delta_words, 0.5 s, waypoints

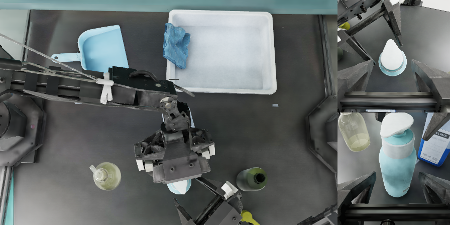R 38 716 6, -67 41 62, 69 1 73, 64. L 15 648 36, 12 79 -60, -98 -1 -20, 57. Camera 803, -1 97 26, 100 1 0

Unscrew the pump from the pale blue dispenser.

R left 12 down 15 away 13 tipright 1 open 1 L right 2 down 15 near 10 tipaway 0 open 1
